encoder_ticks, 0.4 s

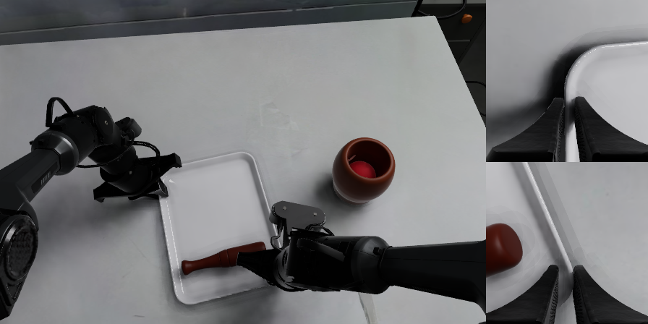R joints 64 100 -43 -18 32 90, 187 -70 24, 21 3 -98, -31 -95 -10, 11. L joints -10 119 -78 -22 53 -8, 365 129 18, 2 -38 -93, 10 -92 38, 8. Camera 17 23 745, 47 -7 -88, -14 -99 0
2777,3186,1554,1844,2409,3070,11,1931,3401,1162,1792,2651,1956,8

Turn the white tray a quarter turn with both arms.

2835,3183,1555,1828,2456,3223,0,1900,3434,1083,1809,2698,1986,0
